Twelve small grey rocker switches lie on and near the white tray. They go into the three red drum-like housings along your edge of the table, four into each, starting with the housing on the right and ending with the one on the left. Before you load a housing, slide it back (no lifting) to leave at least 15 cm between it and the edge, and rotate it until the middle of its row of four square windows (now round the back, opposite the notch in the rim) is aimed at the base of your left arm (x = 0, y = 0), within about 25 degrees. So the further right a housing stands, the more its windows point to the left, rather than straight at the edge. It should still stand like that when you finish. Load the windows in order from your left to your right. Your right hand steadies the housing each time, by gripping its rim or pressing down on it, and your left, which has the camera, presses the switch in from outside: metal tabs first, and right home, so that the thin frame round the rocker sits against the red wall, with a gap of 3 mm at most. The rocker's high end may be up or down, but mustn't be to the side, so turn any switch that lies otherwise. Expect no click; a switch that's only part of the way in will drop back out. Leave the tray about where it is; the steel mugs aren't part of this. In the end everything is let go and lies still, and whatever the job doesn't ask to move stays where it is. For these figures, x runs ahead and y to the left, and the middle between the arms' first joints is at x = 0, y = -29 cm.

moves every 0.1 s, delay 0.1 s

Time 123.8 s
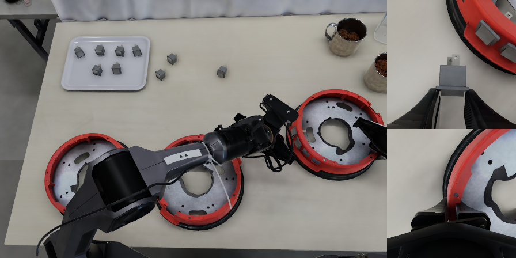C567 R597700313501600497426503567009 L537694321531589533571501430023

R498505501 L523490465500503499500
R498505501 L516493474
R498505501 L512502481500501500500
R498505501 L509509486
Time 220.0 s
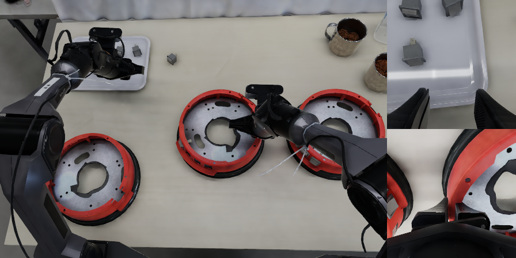C567 R529698330503597525400501509008 L437693376506591542599499488041

R503510496 L482508518502490501500
R503510496 L487505516502493501500
R504510496 L492506513503495501500
R504510496 L494507511503497500500
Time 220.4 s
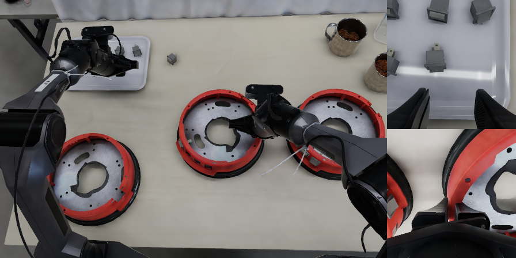C567 R529698330503597525400501509008 L432695379502591542600500496041

R504510496 L495508510503497500500
R504510496 L495509510502497500500
R503510496 L495510509502497501500
R504510496 L495509509502498501500
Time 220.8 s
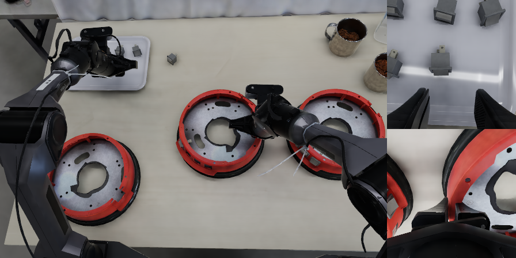C567 R529698330503597525400501509008 L431698379501591542600499499041

R504510496 L496506509503498501500
R503510496 L498503509503499501500
R503510496 L498501508503499500500
R504510496 L499501507
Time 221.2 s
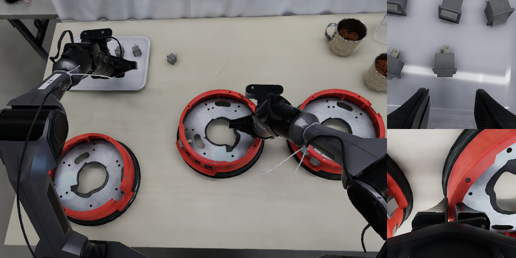C567 R529698330503597525400501509008 L430700380500591542600500501041

R504510496 L499501507
R504510496 L499501507
R503510496 L500501506
R504510496 L500500504
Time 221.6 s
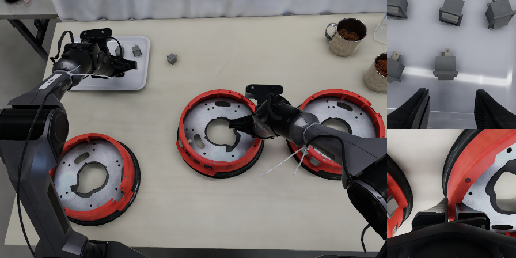C567 R529698330503597525400501509008 L430700381500590543600500501041

R503510496 L500499502
R504510496
R504510496
R503510496
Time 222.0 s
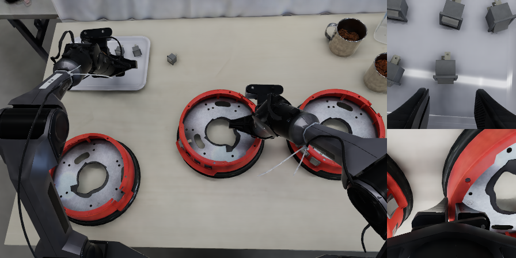C567 R529698330503597525400501509008 L430700382500590544600500501041

R504510496
R504510496
R503510496 L498507502502499501500
R503510496 L496513504504498501500
R504510496 L495516504504498501500
R504510496 L497518502
R504510496 L498516501
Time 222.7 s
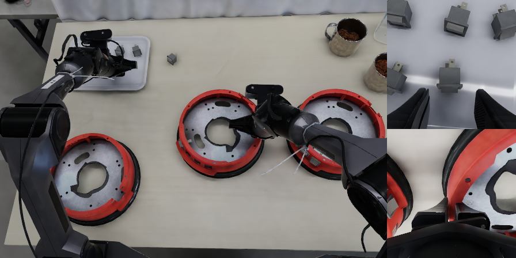C567 R529698330503597525400501509008 L429703384498587548600501503041

R503510496 L498514501
R503510496 L499512500
R504510496 L499509500
R504510496 L499508500499500500495
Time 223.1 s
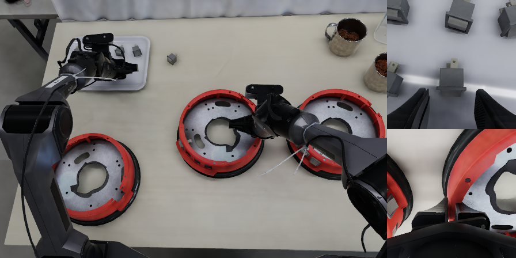C567 R529698330503597525400501509008 L429707384498588548600501503041

R503510496 L499508500499500500495
R503510496 L499508500
R504510496 L500505500
R504510496 L500503500
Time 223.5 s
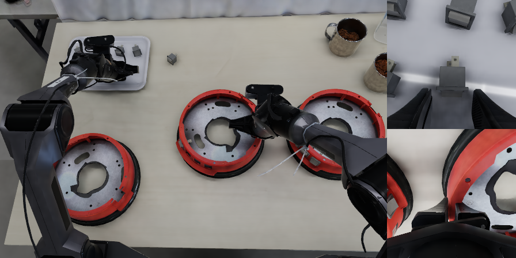C567 R529698330503597525400501509008 L428709384498588547600501503036

R504510496
R504510496
R503510496
R503510496
R504510496
R504510496
R503510496
R504510496
R504510496
R504510496
R503510496
R503510496 L500500500500500500494
R504510496 L500500500500500500494
R504510496 L500500500500500500488
